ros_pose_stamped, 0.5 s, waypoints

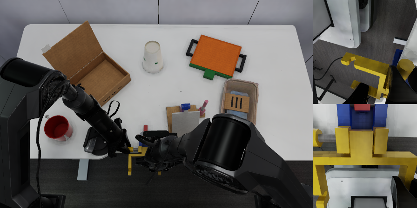R 137 -1 33, 0 -1 -100, 2 -100 1, 9. L 190 113 35, -34 -42 -84, 93 -1 -37, 16. Camera 10 -2 857, 39 2 -92, 1 -100 -1
right_pose: {position: {x: 0.1370, y: -0.0011, z: 0.0335}, orientation: {x: 1.000, y: 0.010, z: 0.000, w: 0.005}}
right_gripper: {position: 0.0089}
left_pose: {position: {x: 0.1905, y: 0.1128, z: 0.0345}, orientation: {x: 0.650, y: 0.705, z: -0.282, w: 0.019}}
left_gripper: {position: 0.0156}

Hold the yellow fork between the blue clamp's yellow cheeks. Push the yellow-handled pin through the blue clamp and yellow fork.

right_pose: {position: {x: 0.1336, y: -0.0028, z: 0.0281}, orientation: {x: 1.000, y: 0.000, z: 0.001, w: 0.000}}
right_gripper: {position: 0.0000}
left_pose: {position: {x: 0.1913, y: 0.0958, z: 0.0331}, orientation: {x: 0.644, y: 0.709, z: -0.286, w: 0.025}}
left_gripper: {position: 0.0000}
